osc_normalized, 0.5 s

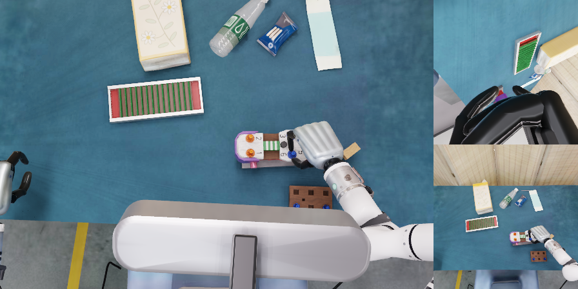R 381 -172 121, -21 57 -79, 95 30 -4, 17, tips -21 104 109, -41 119 136, -43 79 92, -54 79 74, -68 84 61. L 320 420 187, 42 -61 -67, 88 9 47, 17, tips 28 98 114, 53 115 133, 49 78 87, 63 78 74, 72 83 55. Camera 209 1 1117, 19 1 -98, 3 -100 0

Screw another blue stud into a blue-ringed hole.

[-0.009, 0.001, -0.006, 0.001, 0.008, 0.000, 0.43, -0.006, -0.007, 0.014, -0.001, 0.016, 0.005, 0.000, 0.000, 0.000, 0.000, 0.000, 0.000, 0.000, 0.000, 0.000, 0.000, 0.000, 0.000, 0.000, 0.000, 0.000, 0.64, 0.000, 0.000, 0.000, 0.000, 0.000, 0.000, 0.000, 0.000, 0.000, 0.000, 0.000, 0.000, 0.000, 0.000, 0.000]
